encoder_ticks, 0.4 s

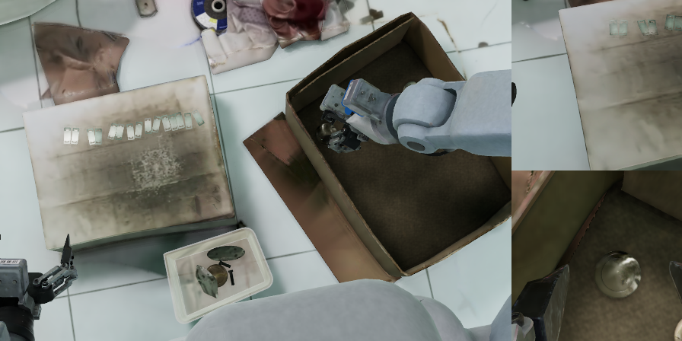R joints 8 42 -99 94 72 -14 6, 391 -166 93, 24 33 -91, 81 -58 0, 56. L joints 128 -64 -50 -123 -26 6 11, 274 326 260, 81 -15 -56, -19 -98 0, 101. Camera 103 22 1440, 17 -3 -98, -19 -98 0
2136,2529,923,3112,2862,1885,2115,56,3500,1318,1474,652,1751,2112,2168,101

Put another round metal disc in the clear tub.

2064,2568,941,3025,2851,1924,2105,56,3500,1318,1474,652,1751,2112,2168,101
